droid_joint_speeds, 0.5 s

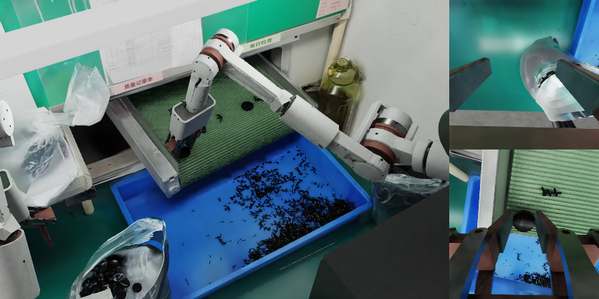R joints 159 -111 -113 -47 7 98 19, 631 32 208, 32 5 -95, 21 -98 2, 31. L joints -128 -89 99 -113 -14 150 -20, 473 407 293, 0 -2 -100, 2 -100 2, 78. Camera -44 300 1014, 58 -33 -75, -49 -87 0

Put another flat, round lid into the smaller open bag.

[0.00, 0.00, 0.01, -0.03, -0.01, 0.03, -0.01, 0.72, 0.00, 0.00, 0.00, 0.00, 0.00, 0.00, 0.00, 0.00]
